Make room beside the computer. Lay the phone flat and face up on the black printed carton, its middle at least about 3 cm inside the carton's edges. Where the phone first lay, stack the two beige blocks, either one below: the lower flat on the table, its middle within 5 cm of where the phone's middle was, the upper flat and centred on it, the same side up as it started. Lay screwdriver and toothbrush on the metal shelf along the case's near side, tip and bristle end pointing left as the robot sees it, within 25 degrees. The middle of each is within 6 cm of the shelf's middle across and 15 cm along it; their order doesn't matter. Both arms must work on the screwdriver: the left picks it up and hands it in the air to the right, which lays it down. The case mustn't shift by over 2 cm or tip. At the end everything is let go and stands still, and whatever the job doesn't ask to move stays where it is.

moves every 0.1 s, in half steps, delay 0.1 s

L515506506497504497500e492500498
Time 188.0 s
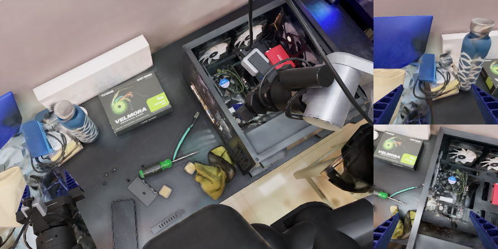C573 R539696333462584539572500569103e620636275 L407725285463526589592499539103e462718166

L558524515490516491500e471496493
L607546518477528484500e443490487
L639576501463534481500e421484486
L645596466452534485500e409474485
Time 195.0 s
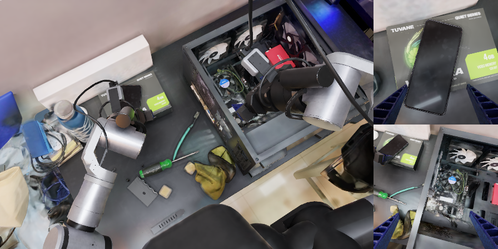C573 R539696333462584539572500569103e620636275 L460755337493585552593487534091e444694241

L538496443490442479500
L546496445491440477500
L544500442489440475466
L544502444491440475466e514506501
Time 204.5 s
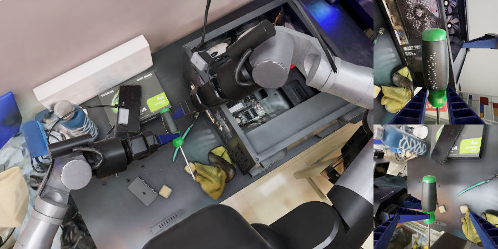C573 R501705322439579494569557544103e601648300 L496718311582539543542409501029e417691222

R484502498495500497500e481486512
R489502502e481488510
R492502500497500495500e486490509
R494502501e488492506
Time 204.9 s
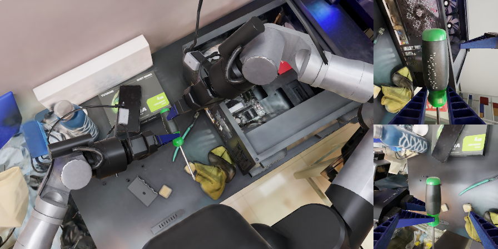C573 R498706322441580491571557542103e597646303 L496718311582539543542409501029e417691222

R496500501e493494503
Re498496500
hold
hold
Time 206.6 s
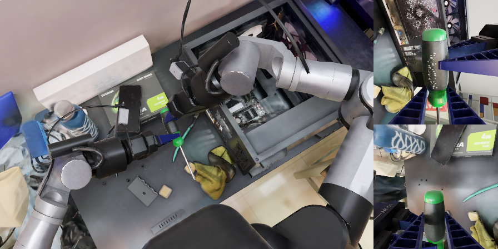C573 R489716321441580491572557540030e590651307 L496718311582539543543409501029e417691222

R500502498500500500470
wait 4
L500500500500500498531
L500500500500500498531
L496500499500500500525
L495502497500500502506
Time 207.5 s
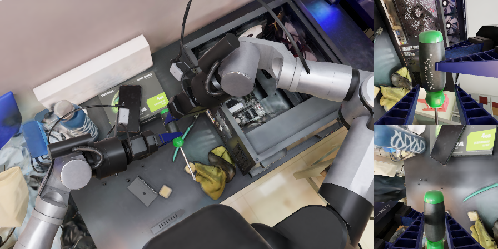C573 R490717321441580491572557540030e590651307 L497717311582538543542409500056e416691221

R526492510497508495490 L473496483
R555488519496518491490 L453490471501502506500
R590482529493530486490 L453526454504514528500
R614480530489536485490 L466558441508526547500
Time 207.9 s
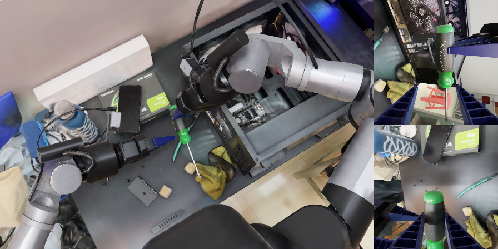C573 R501715324446584495580553528030e596645303 L490719306580545540550414497059e413687219

R624484533491538484490 L479576440508530555500
R627490529490540481490 L488580444508530555500
R628494523490540481490 L493582443506532555500
R632500522490540481490 L491584442507532557500
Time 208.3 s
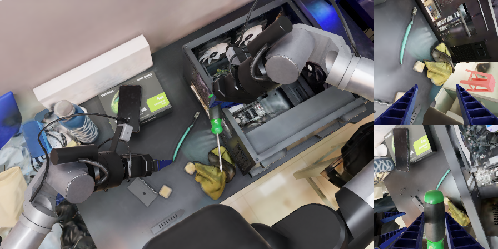C573 R527712331456590504590544499030e607635292 L486735294562573527578441479059e410682221

R632504516488540481490 L490582444507532557500
R634506517490542481490 L495582441506532555500e522506528
R634506517490542483490 L497580444506532553500e530516530
R634506517490542483490 L497578444507530551500
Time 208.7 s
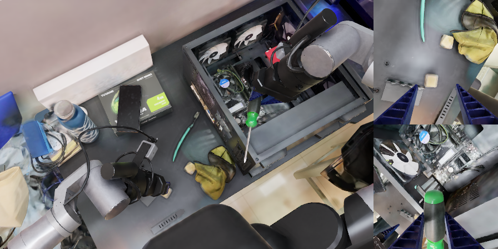C573 R555713334470595507590530469030e612626283 L483753283532592522588479457059e414680227

R633506519490540481490 L496558456505524540500
R634506517488540481490 L498542465501518529500
R634506517490542483490 L497522485501508515500
R636504517490542483490 L500508492
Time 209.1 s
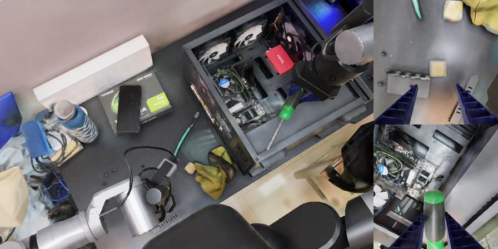C573 R582714337485599506580516442030e613623279 L483762277514597522584500446059e419683231

R636504515490542481490
R632506516490542481490
R598526512493530486490
R566544509496520491490
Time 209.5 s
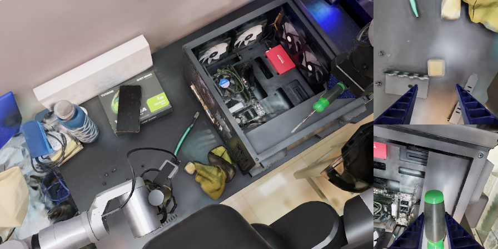C573 R606716340497600501564503423030e613625280 L483762277514597522584500446059e419683232

R530544503497510497490
R512536501
R502518500500500500514
R502506500500500500514
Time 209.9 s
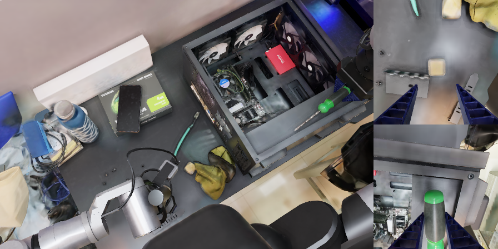C573 R611724340500600500559500419032e612629283 L482762277514597522584500446059e419683232

R501500502500500500511
hold
hold
hold
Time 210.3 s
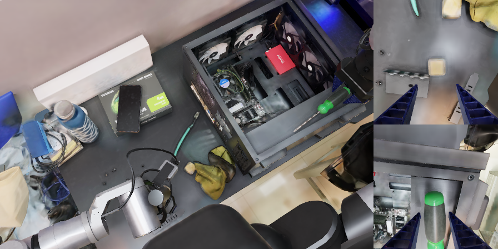C573 R612725340500600500559500419043e612629283 L482762277514597522584500446059e419683232

R500470500 L503518505500500500490
R500442500 L506536510500498500490
R501432504 L512550509500498500495
R499436504 L512558511
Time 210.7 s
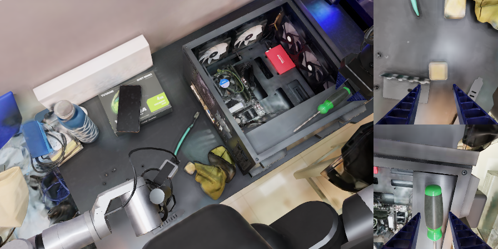C573 R612715340500600499559499420043e612627282 L483769279513597523585501447050e421686232

R499462504 L511546507
R501488504 L507530506
L505512503499498498460
L504504501499498498460
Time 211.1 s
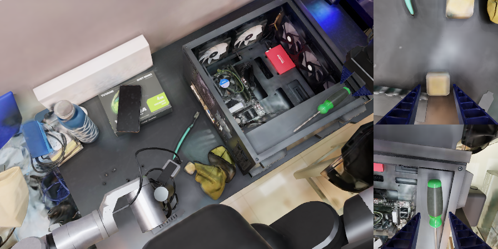C573 R612711341500600500559500419043e612625281 L484776280513597522585500447035e424689232

L504500501500500500465
L504500501500500500468
L504498501500500500468
L504498501500500500468
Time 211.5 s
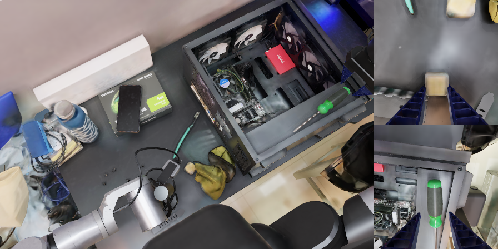C573 R612711341500600500559500419043e612625281 L484776280513597522585500448032e424689232

L504480501
L502462500
L499454504
L499458504
L499474504
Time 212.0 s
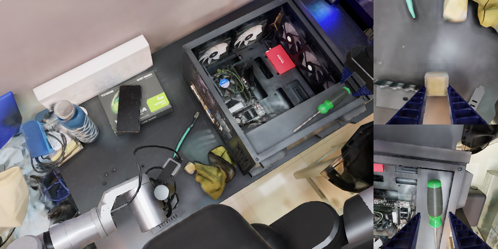C573 R612711341500600500559500419043e612625281 L484769279513597521585500448032e423687233

L499490504
Le499506494
Le499506494
hold
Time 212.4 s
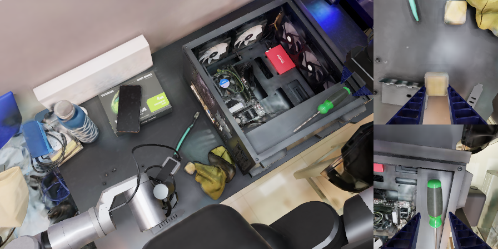C573 R612711341500600500559500419043e612625281 L484767280513597522585500448032e422686233

hold
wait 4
R473500494500498498500 L478502481
R445500487502494499500 L456504461500502500490
R408498483504488501500 L425506435500504500490
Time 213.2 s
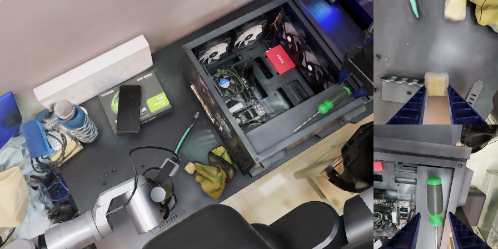C573 R606711339501600500560500420043e612624280 L480767276513597522585500447032e417685227

R387498476502488499500 L410506418500506500490
R373500473502484499500 L402506410
R373500473502482499500 L406506410498504500490
R371500472502484500500 L423520427e459474402
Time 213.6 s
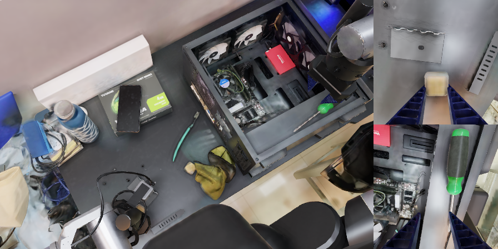C573 R583711334503600502566500425043e612625281 L460768259514597522583500444032e405680210

R371498472502484500500 L441532443498502500490e479490423
R373498471504484499495 L470534470
R373496473504484499495 L488534491
R373496473502484499500 L500522498500500500518
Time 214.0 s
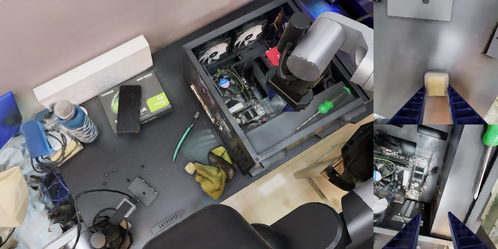C573 R557711328504600504572500431039e606633291 L453774253515597521582500443032e401678199

R373496473502484500500 L499510496500500500518
R373496473504484501500 L498500500500500500515
R375498473504484499500
R377502472502484499500 L493474494
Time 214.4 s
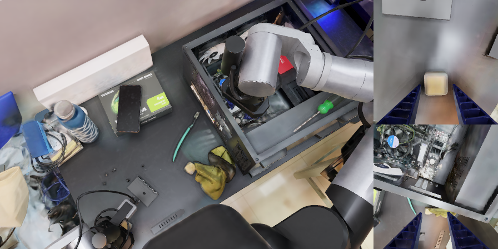C573 R530711323505600506579500438038e591644305 L453775252515597521582500443049e401677198

R379506474502488499500 L489448487
R386530478502488499500e392506531 L486440491
R393554482502488499500e399504520 L490444491
R424584493503494497500 L493468496
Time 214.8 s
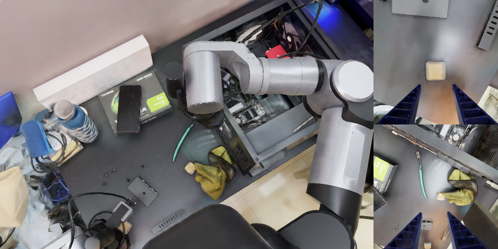C573 R506717318505599509584501446038e570651313 L451764250515597521582499443049e399672196

R445606498500496498500 L496490499
R473620502
R489624504
R497624505
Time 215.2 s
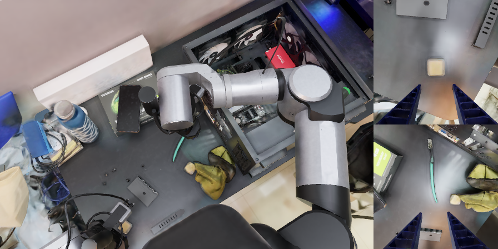C573 R497741319505599510585501447038e559660313 L451763250515597521582500442049e398670195

R497622505
R499594504
R501568502
R499532504
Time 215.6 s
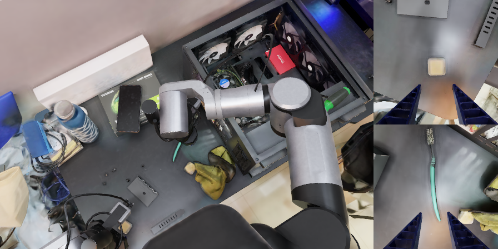C573 R496761320505599509585500447038e556670311 L451763249515597521582500443049e398670195

R502510500
hold
hold
R497520497500498502491
R496538493500498502491
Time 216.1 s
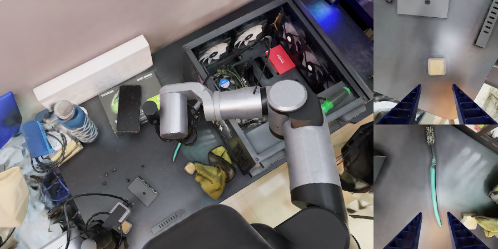C573 R496763320505599509585500447036e556672311 L451763249515597521582500443049e398670195

R498554489
R496560491
R501548494
R503532497
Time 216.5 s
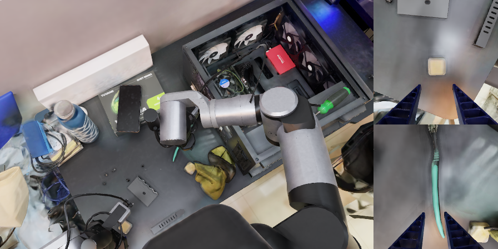C573 R495774318505599509585501448030e553677309 L451763250515597521582500443049e398670195

R502516500500498498470
R500506498500498498470
R502500500500500500485
R502500500500500500493
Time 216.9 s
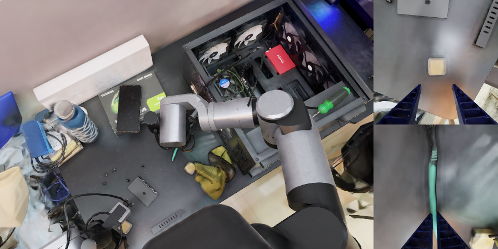C573 R495776318505599509586500448007e553678308 L451763250515597521582500443049e398670195

R500500500500500500493
R500500500500500500493
R500478500
R500456500
R496448501
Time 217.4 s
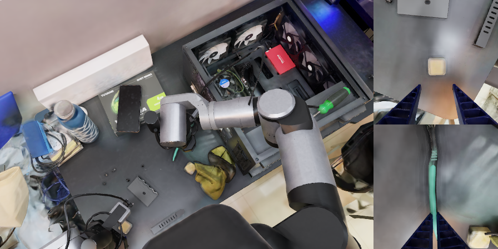C573 R496772318506599509586500448007e553677309 L451763250515597521582500443049e398670195

R498454500
R498474501
R498490501
hold
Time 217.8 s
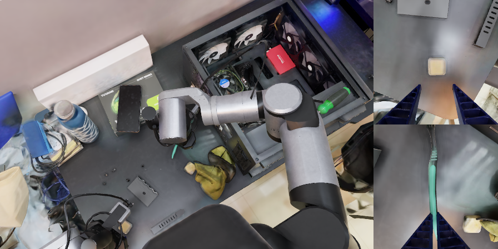C573 R496766318505599509586500448007e555673311 L451763250515597521582500443049e398670195

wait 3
R502470499500484500493
R503440497500470500493
R499404496500452502493
R502380492500438502493
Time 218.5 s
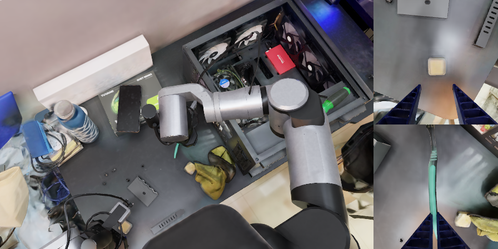C573 R497755317504600509595499468007e557666312 L451763250515597521582500443049e398670195

R501370494501434502493
R502370492502434500493
R513380495502434500493
R523390497501432502493
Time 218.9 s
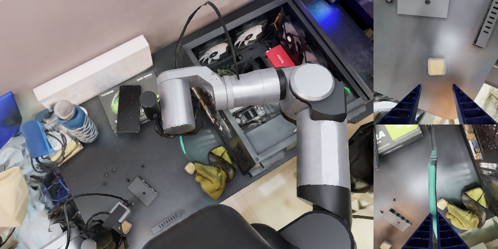C573 R498731316499600510599499512007e562654314 L451763250515597521582500443049e398670196

R545414500501432502493 L522500519500500500510
R561434504501434502493 L544500539500500500510
R586460508500434500493 L573498566500502500505
R602480511500434500493e605462465 L588498580
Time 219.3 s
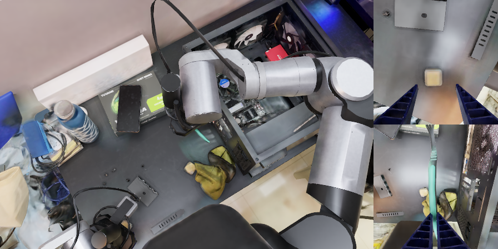C573 R509714316493599508580500560007e575644311 L457763255515597520582500443059e401675203

R618498515500436500493e615462448 L599496588
R625508517500436498493 L595498588
R628512513500438498493 L596498590e586540592
R628512513500438500493 L595498588e592534581
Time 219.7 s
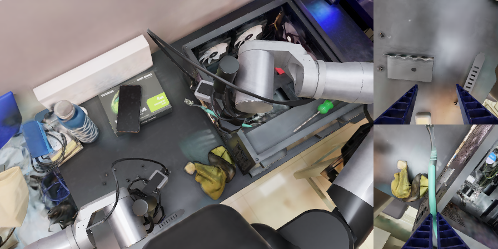C573 R534713319490599504540500592007e597637300 L478763272515597520582500442059e415684225

R626512515500440500493 L595498586
R578508508498466500493 L550498551
R578508510499468498493 L550498549
R557506509500470500493 L537502535
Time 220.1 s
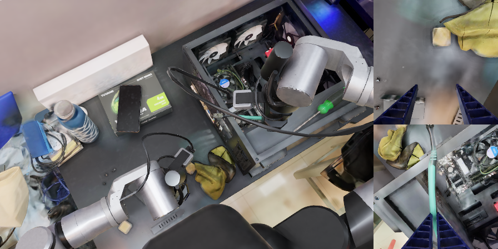C573 R557715322489599500496500600007e611628284 L494763288514597520582500443059e432687239

R580510510500468500493 L538498529
R604514514500446500493 L533502534
R591538513500466498493 L530498523
R550558507500484500493 L506498508
